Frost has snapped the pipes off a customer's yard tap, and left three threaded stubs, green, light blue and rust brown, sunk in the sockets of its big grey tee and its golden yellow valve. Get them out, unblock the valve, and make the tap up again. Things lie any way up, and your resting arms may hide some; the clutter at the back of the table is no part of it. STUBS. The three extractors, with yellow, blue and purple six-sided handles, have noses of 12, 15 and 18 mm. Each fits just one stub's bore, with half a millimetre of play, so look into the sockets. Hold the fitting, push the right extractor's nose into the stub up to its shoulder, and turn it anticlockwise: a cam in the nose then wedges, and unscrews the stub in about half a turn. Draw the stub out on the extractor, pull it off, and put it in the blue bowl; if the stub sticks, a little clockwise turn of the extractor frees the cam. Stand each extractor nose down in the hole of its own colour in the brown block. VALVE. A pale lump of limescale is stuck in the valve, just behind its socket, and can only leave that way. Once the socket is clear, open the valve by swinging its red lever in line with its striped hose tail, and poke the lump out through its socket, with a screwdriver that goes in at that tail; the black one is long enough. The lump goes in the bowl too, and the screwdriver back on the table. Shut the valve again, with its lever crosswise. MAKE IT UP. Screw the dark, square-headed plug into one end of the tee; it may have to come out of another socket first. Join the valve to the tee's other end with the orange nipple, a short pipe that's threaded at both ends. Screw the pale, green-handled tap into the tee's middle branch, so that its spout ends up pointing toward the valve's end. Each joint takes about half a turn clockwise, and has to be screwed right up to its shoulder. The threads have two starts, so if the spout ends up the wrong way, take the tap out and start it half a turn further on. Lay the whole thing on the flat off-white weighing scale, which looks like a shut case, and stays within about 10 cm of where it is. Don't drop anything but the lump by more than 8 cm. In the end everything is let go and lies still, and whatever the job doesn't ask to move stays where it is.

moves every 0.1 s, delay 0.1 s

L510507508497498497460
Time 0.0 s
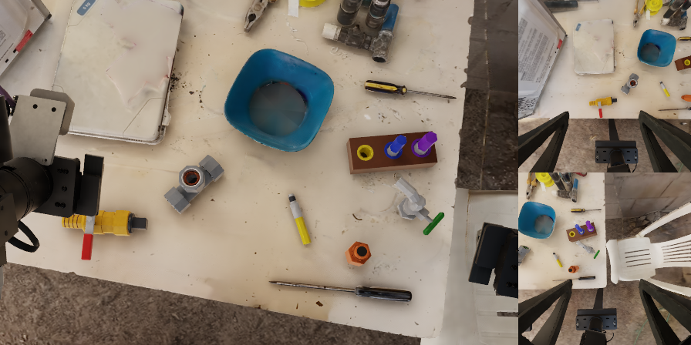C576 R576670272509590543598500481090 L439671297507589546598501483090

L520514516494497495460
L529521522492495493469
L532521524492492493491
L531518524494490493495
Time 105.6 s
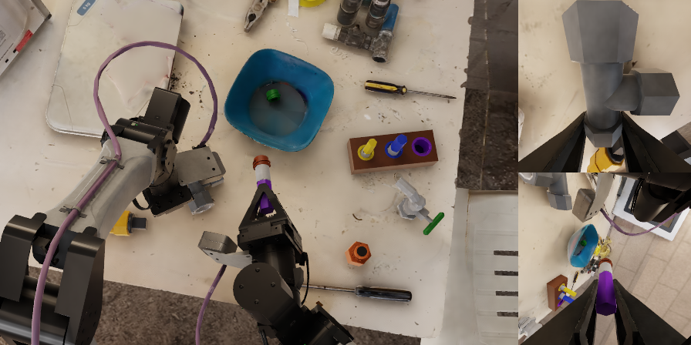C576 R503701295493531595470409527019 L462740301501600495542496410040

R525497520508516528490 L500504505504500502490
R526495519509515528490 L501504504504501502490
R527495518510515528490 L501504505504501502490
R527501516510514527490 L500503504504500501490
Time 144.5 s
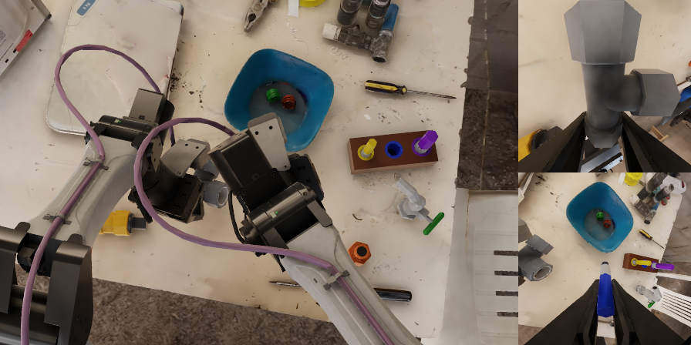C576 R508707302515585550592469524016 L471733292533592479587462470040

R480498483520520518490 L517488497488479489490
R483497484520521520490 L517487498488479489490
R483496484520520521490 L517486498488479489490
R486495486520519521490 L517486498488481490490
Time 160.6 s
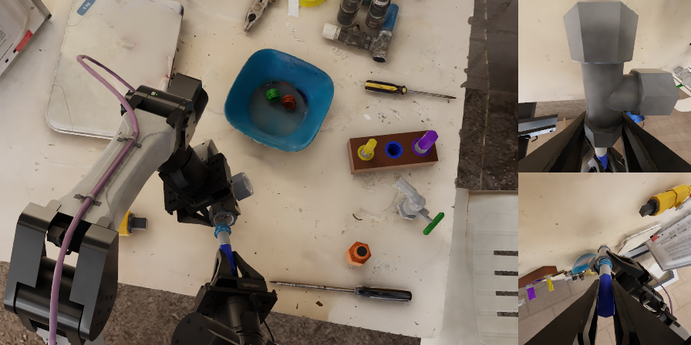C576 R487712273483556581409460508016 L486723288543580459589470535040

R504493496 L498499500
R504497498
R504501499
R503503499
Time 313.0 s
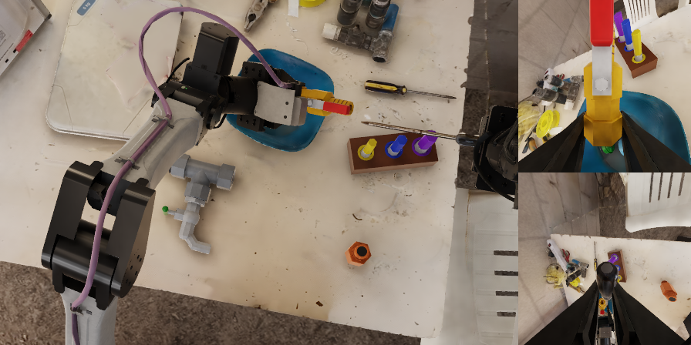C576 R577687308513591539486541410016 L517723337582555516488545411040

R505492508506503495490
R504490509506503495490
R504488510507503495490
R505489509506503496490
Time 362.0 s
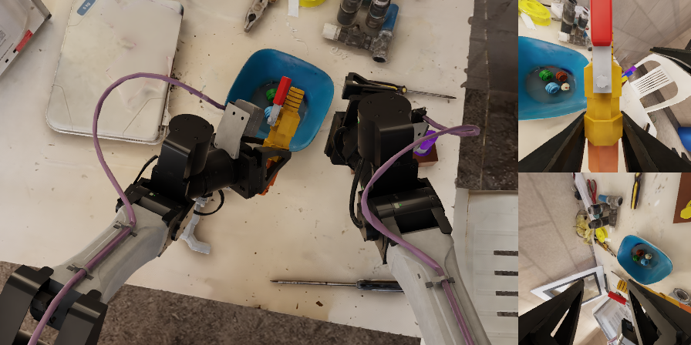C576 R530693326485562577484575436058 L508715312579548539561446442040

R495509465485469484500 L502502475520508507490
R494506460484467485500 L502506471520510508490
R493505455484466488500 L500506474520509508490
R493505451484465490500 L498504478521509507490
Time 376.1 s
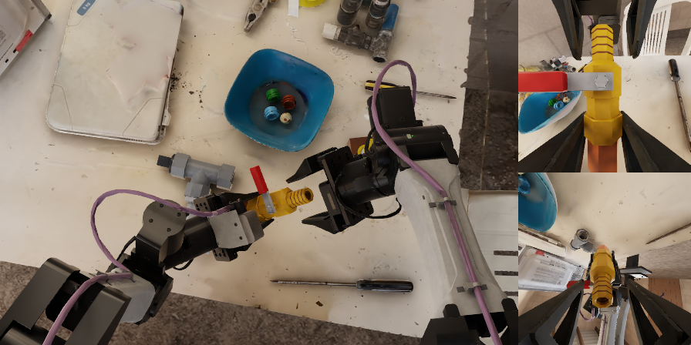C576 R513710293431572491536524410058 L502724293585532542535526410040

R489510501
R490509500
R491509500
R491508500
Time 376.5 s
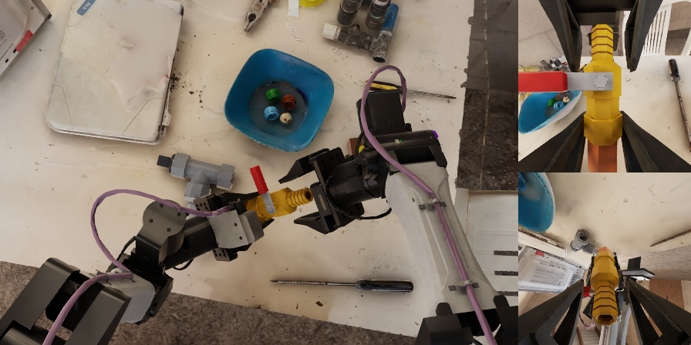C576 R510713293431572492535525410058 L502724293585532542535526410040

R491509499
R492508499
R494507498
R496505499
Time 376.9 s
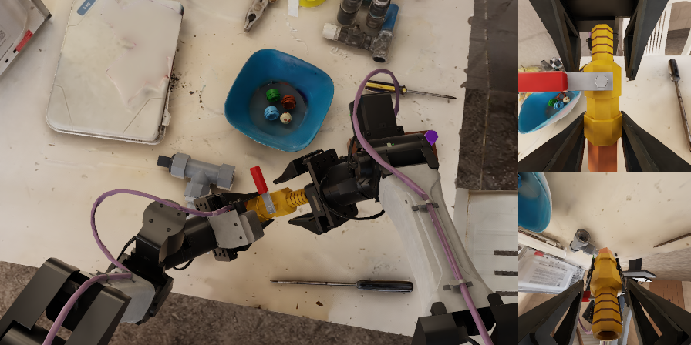C576 R508714293430571493535525410058 L502724293585532542535526410040

R497504499
R497503498
R497503498
R498503498
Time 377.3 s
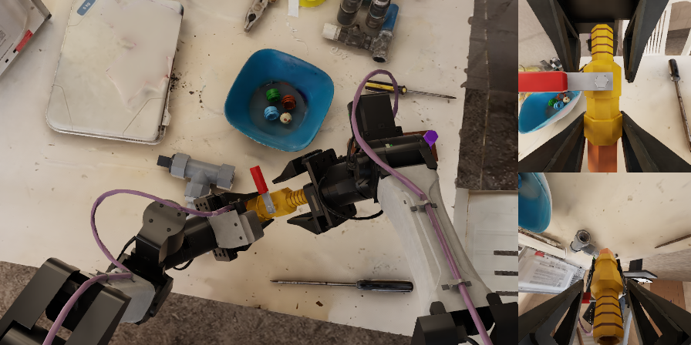C576 R508715293430571493535525410058 L502724293585532542535526410040

R498501499
hold
hold
hold
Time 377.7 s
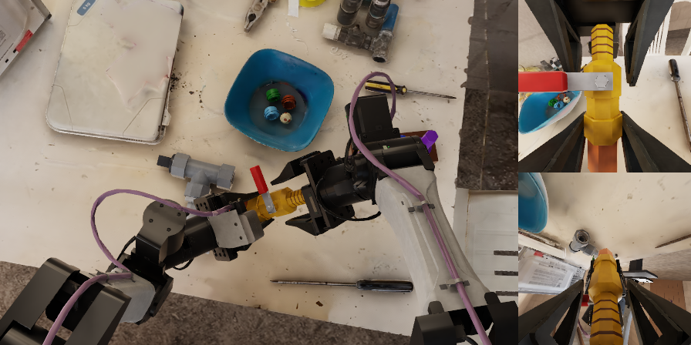C576 R507715293430571493535525410058 L502724293585532542535526410040

hold
hold
R501500500500500500460
R501500500500500500460
R501500500500500500461
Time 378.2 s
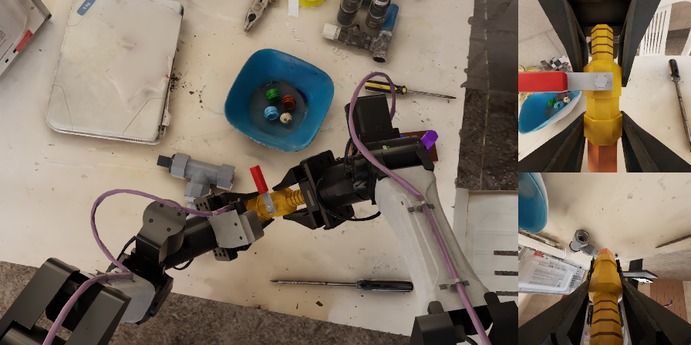C576 R507715293430571493535525410039 L502724293585532542535526410040

R500500500500500500464
R500500500500500500464
R501500500500500500464
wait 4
L500500500500500500522
L500500500500500500522
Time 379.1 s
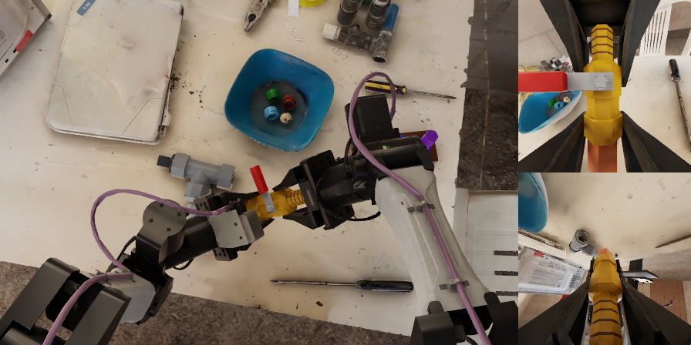C576 R507715293430571493535525410038 L502724293585532542535526410041

L500500500500500500520
R499496501 L498512496496499502500
R498495501 L496517496495498503500
R498495500 L496517496495498503500
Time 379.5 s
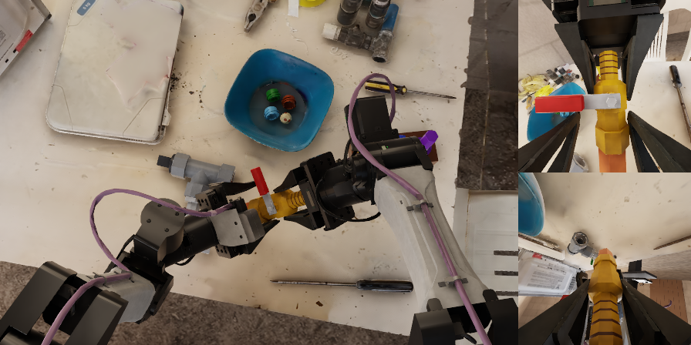C576 R508717293431572492535524409038 L503719294586527543535530411061

R498495501 L496516496495498503500
R499495501 L495515495495498503500
R499495501 L491510493495499503500
R499495502 L487505491496499502500
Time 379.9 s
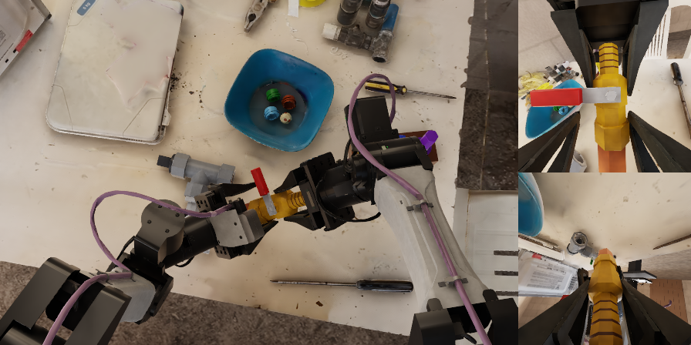C576 R508717292431572492535523409038 L503722293586529543535529411061

R498495502 L478498487497500502500
R498495502 L472490483
R498495502 L476489483
R499496502 L483494483499504500500
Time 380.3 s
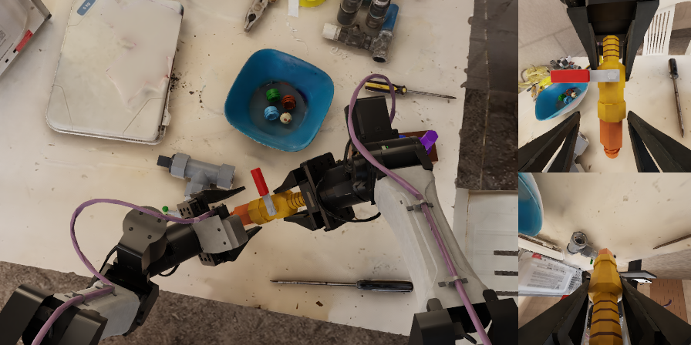C576 R508717292431572492535523409038 L495720291583530546539529412061

R499496502 L493502486496505500500
R499496502 L497506488496504500500
R502497502504499500490 L497500501496500499500
R505498502506498499490 L493494513496496498500
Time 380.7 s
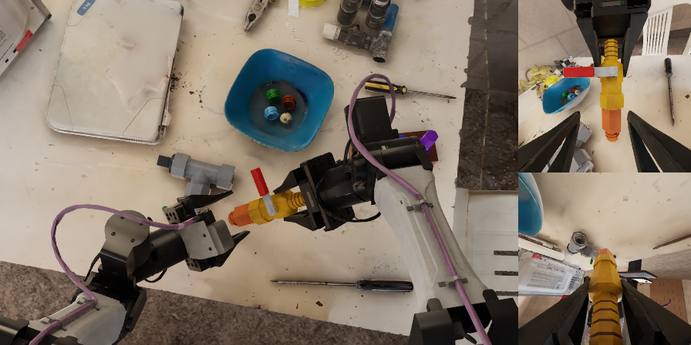C576 R508717292431572492535523409038 L491719289583530546538528412061

R507498502512495496490 L488490526494490497500
R508498500516492494490 L485484537492486495500
R509500499515493494490 L488485532493488495500
R506502496516491493490 L487489530491487495500
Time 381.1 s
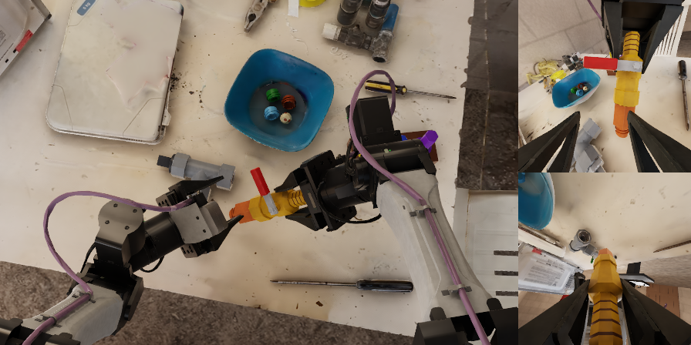C576 R508715293432573495540532414038 L488717297579531552547524415061

R503503495517489492490 L487493528489487495500
R500502494520487491490 L484494531487485495500
R496499495523485491490 L482494534486484494500
R495498496524484491490 L481497532485483494500
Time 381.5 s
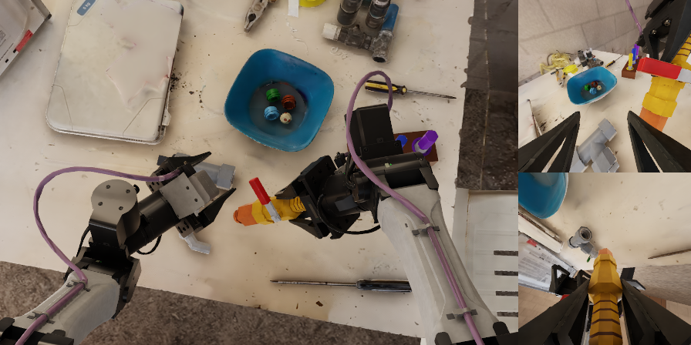C576 R508713291436577499550541424038 L484714306573532560558516420061

R496499498525484490490 L482499531484483493500
R498500500525484490490 L483500528484484493500
R499501501525484489490 L483499527484484492500
R498500504526485489490 L485499525484485492500
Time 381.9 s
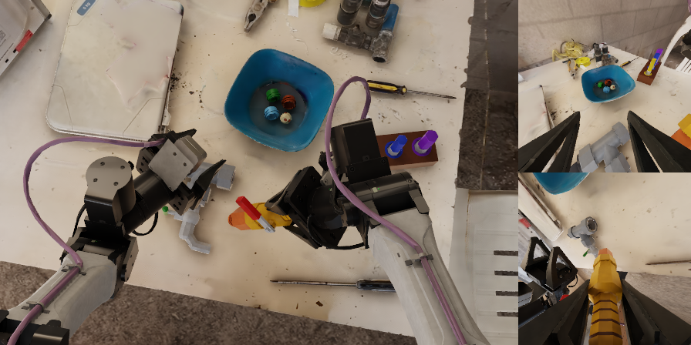C576 R505711288440580505564551443038 L479713315565536567571504429061

R498499506527485490490 L487500523484486492500
R497497508528486490490 L489501521484486492500
R497496511529486490490 L490501519484486492500
R497495513529487490490 L491500517484486492500
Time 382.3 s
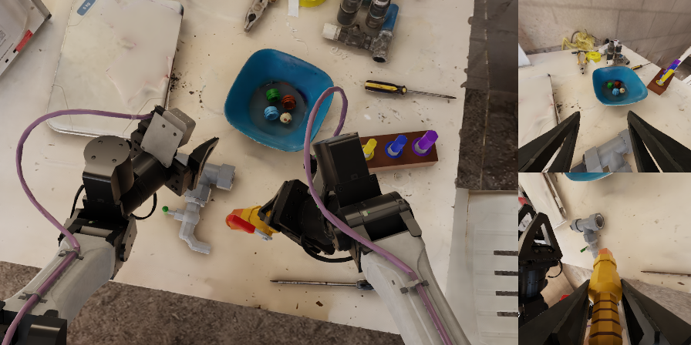C576 R503709285444582511575556465038 L476712322559540570579491439061

R496495515530488490490 L492500516485487492500
R496494516530488489490 L493500516485487491500
R496493517531489489490 L495500515485487491500
R498494518525492491490 L496500511488490493500
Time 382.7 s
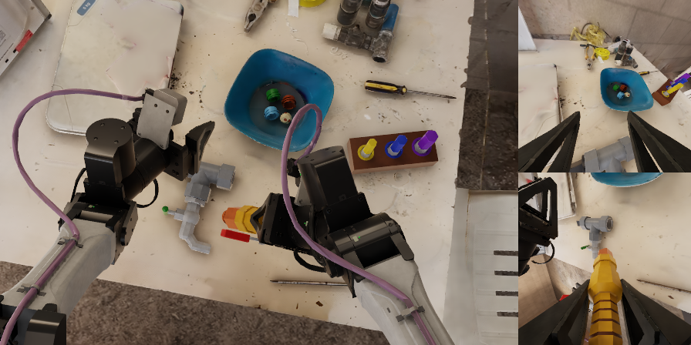C576 R501708284448583520583555489038 L475712327553546572585478451061

R499494519525494492490 L498498509489491494500
R499493520525494492490 L499498509489491494500
R498493519525494492490 L499498510489491494500
R497491518526494492490 L501497510489491494500
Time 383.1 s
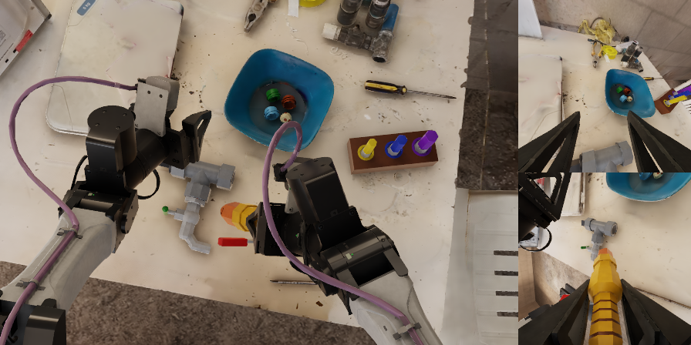C576 R500707284451583527587550506038 L473712330549550572587470462061

R496490519527494492490 L502497508489491493500
R497490520526494492490 L503497507489491494500
R498490521522497495490 L502498505492493495500
R500490522518501497490 L502499503494496497500
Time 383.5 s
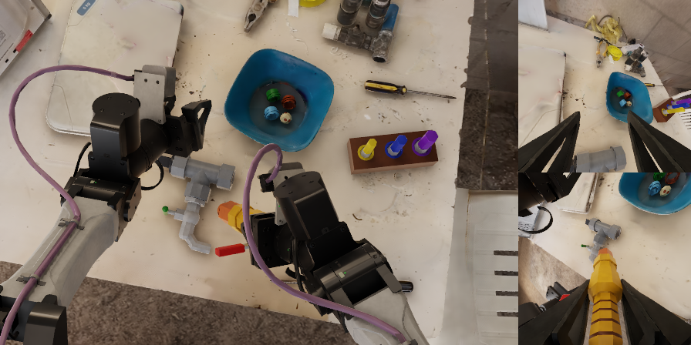C576 R498707283453582533588542521038 L473711333545553571588462472061

R501491521515503498490 L501500501496498498500
R501491520514503499490 L502498502
R500491519513503499490 L502496503
R500491519512504499490 L502495503
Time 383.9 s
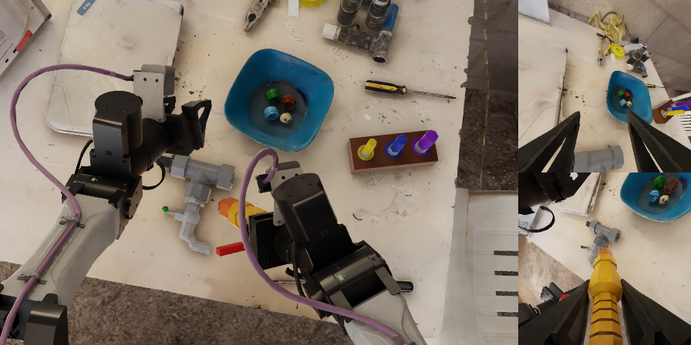C576 R498707284454581535588540525038 L473712332544556570588460476061

R500490518511504500490 L502496503
R499491516510503501490 L502498501
R498492513507502501490
R498494509505501501490
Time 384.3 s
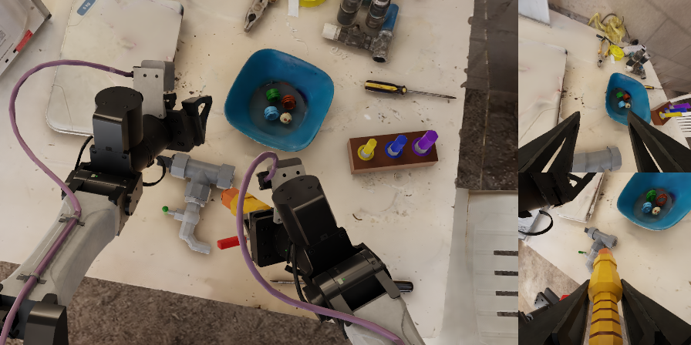C576 R499706287456579542590537525038 L474711333545555570588459476061

R498495506503500501490
R498497504
R498498502
hold
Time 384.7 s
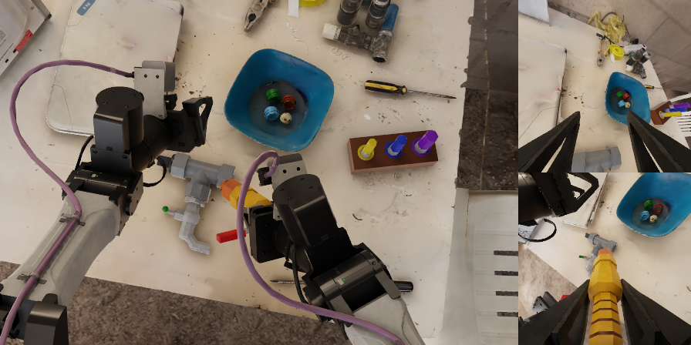C576 R498705289456577545590536526038 L474711333545556570588459476061

hold
R496499500506496497490 L501498503497496498500
R494498499512493494490 L503497506494493496500
R492498498517490491490 L505495507491490494500
R493498496520489489490 L506496506488488493500
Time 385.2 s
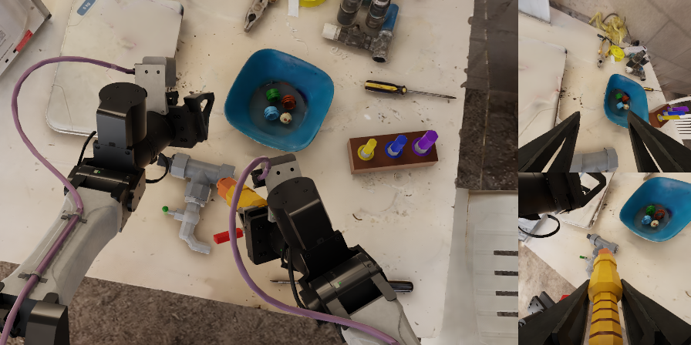C576 R497704288456576547589532532038 L475710335544556570588457480061

R495498497521489487490 L506499503486487493500
R496498500522490487490 L506502502485486493500
R496498501523490486490 L506503499485486493500
R496498501524491486490 L507504498485486493500
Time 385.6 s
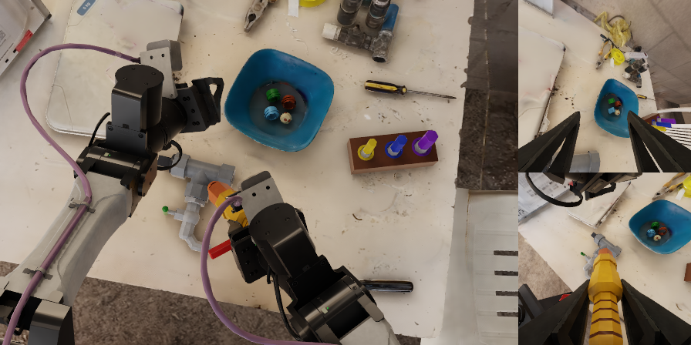C576 R493705285457572554586514549038 L479706337541560569586449494061

R496498499524491486490 L509503496485485493500
R496497499525492486490 L510502495485485494500
R496496499525492486490 L511502493485485494500
R496495499525493485490 L511503492485485495500
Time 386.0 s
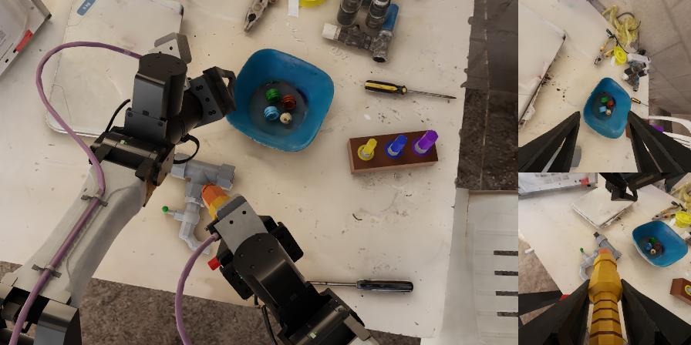C576 R490707282459567562579491561038 L484705337537566566582443510061

R497495498525493485490 L511504490484484496500
R497495496526493485490 L512505488484483496500
R499496494526494484490 L512506486484482497500
R500496493526494484490 L510508484483482498500
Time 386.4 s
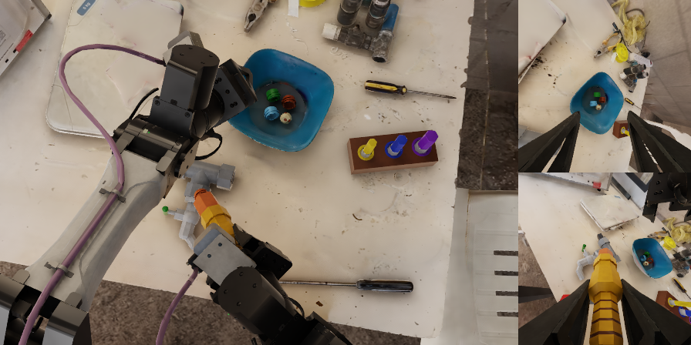C576 R487710277461559570564463567038 L491703335533572561575441529061

R501494494525495485490 L508509484484482499500
R503492494525497486490 L505511483484482500500
R504491493525498486490 L503512481485481502500
R505491491525498486490 L502513480484481503500
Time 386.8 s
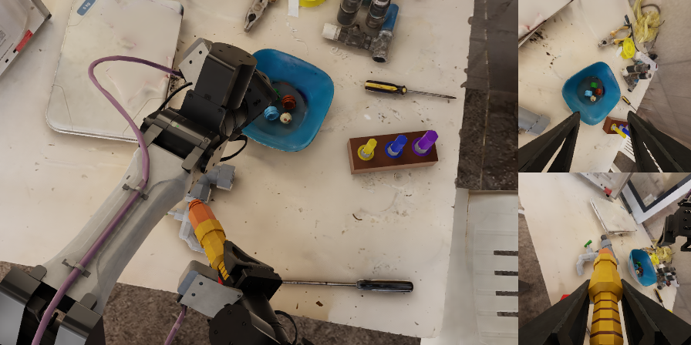C576 R485711272461553576550443565038 L497703332527578556569444545061

R508491489525498486490 L500517478484479505500
R511490488525499486490 L498520477483478506500
R514489488526500486490 L492526474482477509500
R515487488526501486490 L488530472482477511500
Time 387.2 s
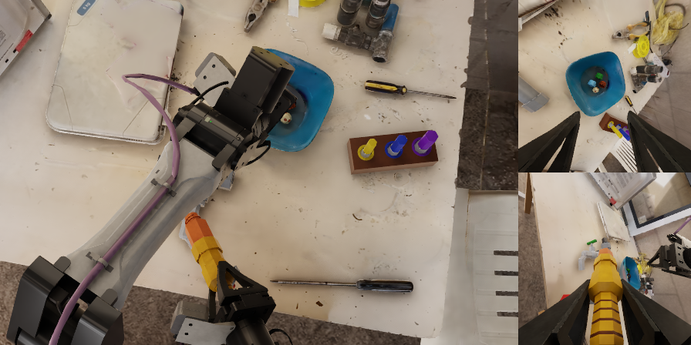C576 R484713265460543581532424556038 L501705328517585549561452563061

R518486488525502487490 L483533470482476513500
R520484489524503488490 L479534469482476515500
R523483490523504489490 L476533470483477517500
R525484490522506490490 L473532470484477519500
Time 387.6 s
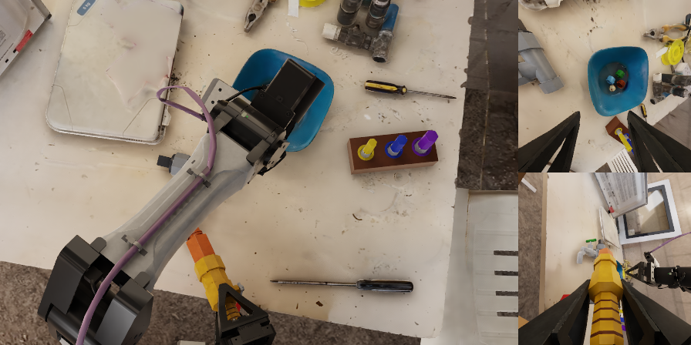C576 R486712258459532585515410541038 L501714321501593537550468580061

R527486491520507490490 L471529470485478520500
R527487493518507491490 L471525470487480520500
R524489498514508494490 L473517475490485517500
R522491500511509495490 L475513477491488516500
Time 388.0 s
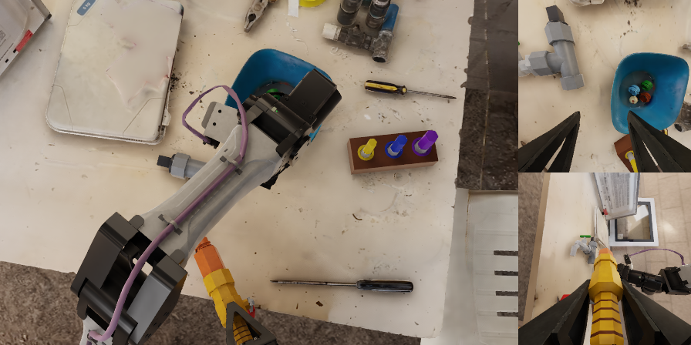C576 R490709253459521589504403524038 L498723316483595524537484591061

R520493500509508496490 L477511480492491515500
R520496500507507496490 L479511482492492514500
R520498500506507497490 L479511482493494513500
R518499501505507497490 L480509483493495512500
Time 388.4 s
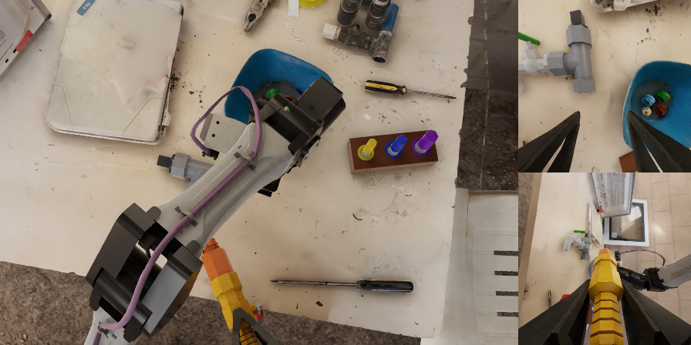C576 R492707252461515591500401517038 L495726313473595518530491595061

R516500501505507497490 L481507484494495511500
R517501500504506497490 L481508484493496512500
R517501500504506497490 L482509484493496512500
R517503501504506496490 L483506485493497511500
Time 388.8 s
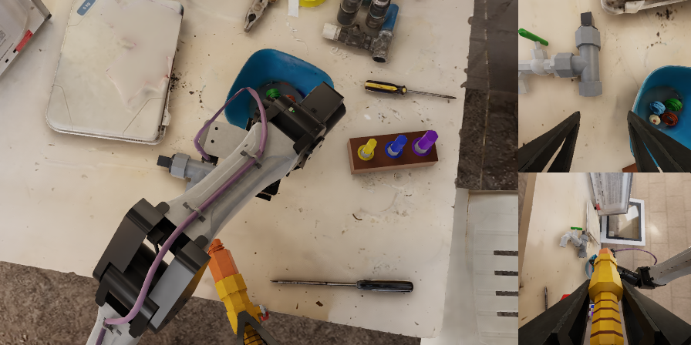C576 R494706251462512592499401513038 L494729311468594515527494596061

R515503502503506497490 L484503487494498509500
R513503503502506498490 L484500488495499508500
R512504502501506498490 L485500489495500508500
R511505502501505498490 L485500489495500508500
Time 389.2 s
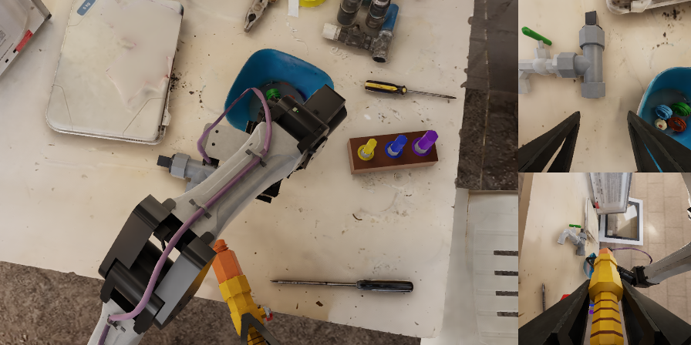C576 R495705251463511592498401511038 L493730310466593513525496597061

R511505502501505498490 L485500489495500508500
R510505503500504498490 L487500490496500507500
R507504502500503498490 L490501492496500505500
R503503501 L493501494497500503500
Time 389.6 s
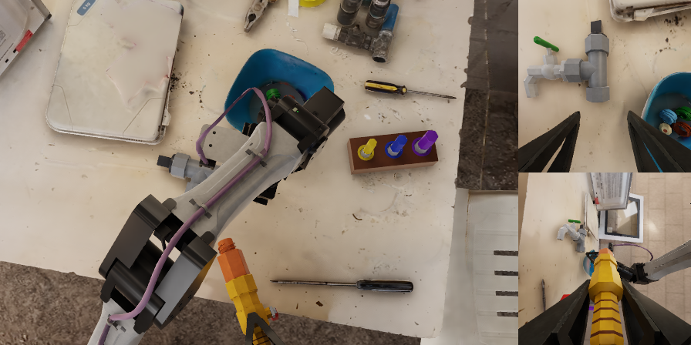C576 R497705251466510594497401510038 L491729309462592511525499597061

R502503501 L496502495
R501503500 L497502497
R500503500 L498502498
R500502500 L499502499
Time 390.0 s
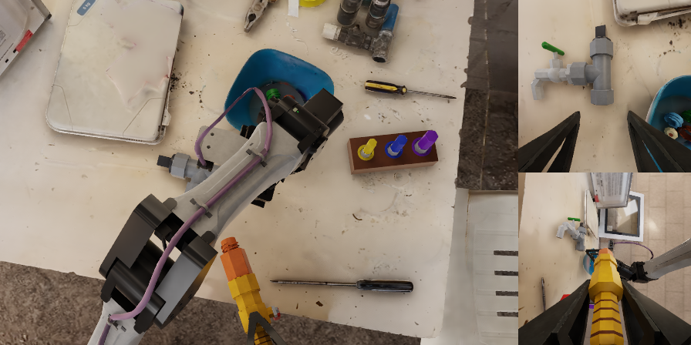C576 R498706251468510594497401510038 L490729308460591509525501597061

hold
hold
hold
hold
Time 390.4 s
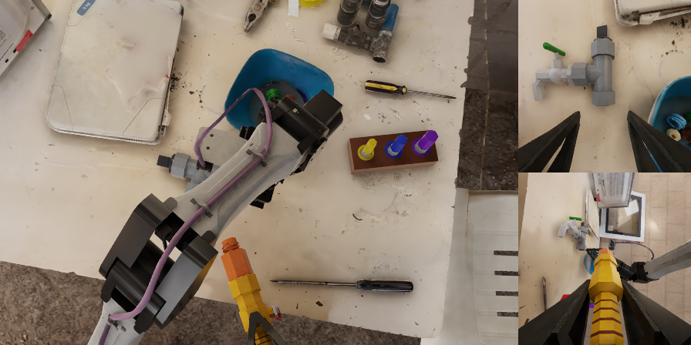C576 R498706251468511594496401510038 L490730308460591509525502597061

hold
L498507501
L495514501501499500500
L493519501
L494518505503499499500
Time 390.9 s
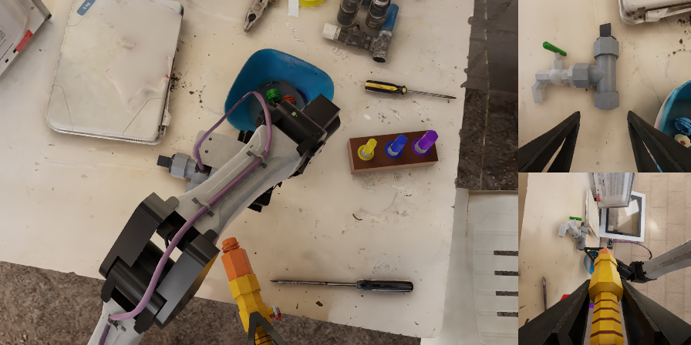C576 R498706251468511594496401510038 L488733306459591508525503597061

L496514508503499498500
L496511510504499498500
L497510510503500498500
L497510508
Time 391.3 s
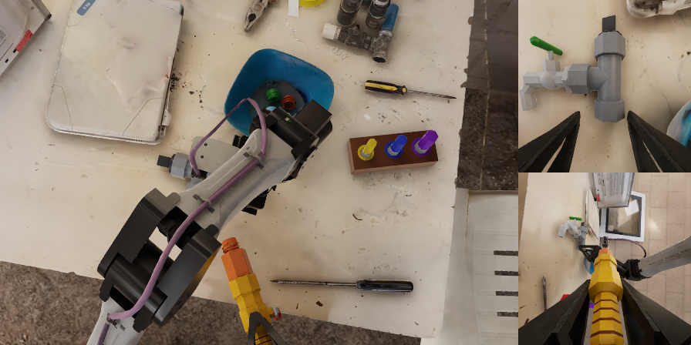C576 R498706251468511594496401510038 L486737306459591508524503597061

L497509507
L497508507
L497508506
L497508506
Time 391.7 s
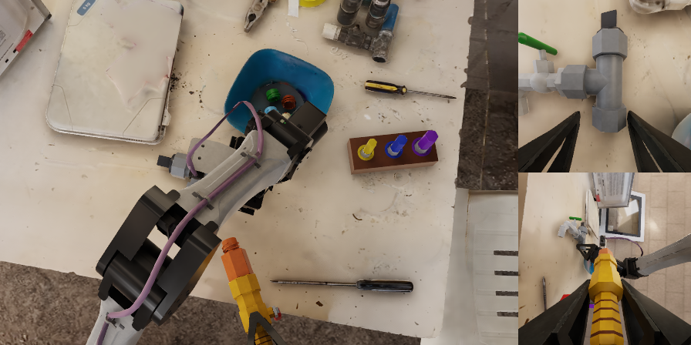C576 R498706251468511594496401510038 L485740307459591508524502597061

L497507506
L498505505
L498503506
L499502505
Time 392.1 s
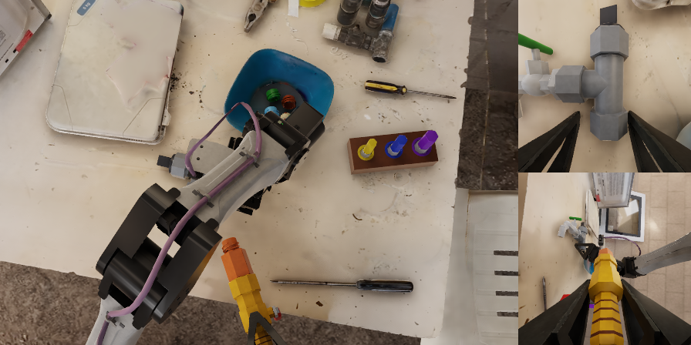C576 R498706251468511594496401510038 L485741307460591508524501597061

L498501504
L498501504
L498501504
L499501504
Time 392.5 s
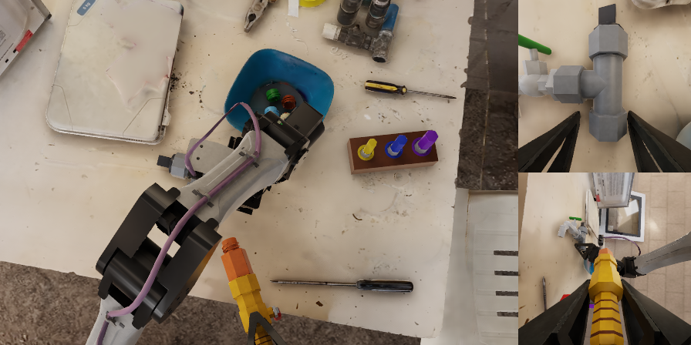C576 R498706251468511594496401510038 L485742307460591509524501597061

L500501503
hold
hold
hold
